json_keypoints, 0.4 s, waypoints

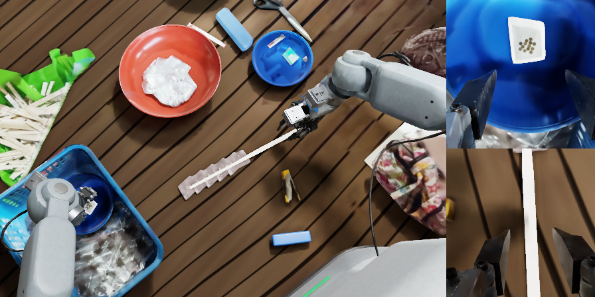R 380 -248 62, 7 50 -86, 99 -14 0, 37. L 539 305 82, 14 4 -99, 26 -97 0, 55. Camera 216 79 1224, 19 -14 -97, -60 -80 0
{"right": {"points": [371.8, -307.8, 165.8, 351.7, -244.2, 62.0, 408.0, -251.9, 62.0]}, "left": {"points": [522.4, 300.0, 200.5, 548.4, 268.2, 81.6, 529.2, 340.8, 81.7]}}

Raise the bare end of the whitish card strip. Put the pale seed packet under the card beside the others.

{"right": {"points": [371.7, -310.1, 119.4, 352.1, -246.9, 15.4, 408.0, -254.7, 15.4]}, "left": {"points": [523.7, 301.9, 142.1, 548.3, 270.1, 23.1, 530.3, 341.9, 23.2]}}
